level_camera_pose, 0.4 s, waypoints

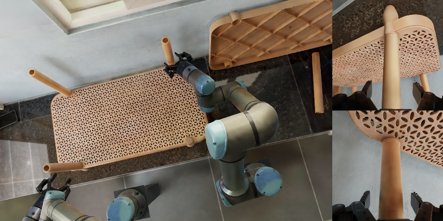R -117 1287 502, -54 56 62, -74 2 -67, 70. L -627 1257 -73, 24 57 79, -95 -3 31, 69. Camera 1546, -11 98 18, 99 11 0
R471822375446556562426502433070 L343814232524557579405497531069

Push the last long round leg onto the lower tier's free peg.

R478813367445556562426502433070 L343814232524557579405497531070
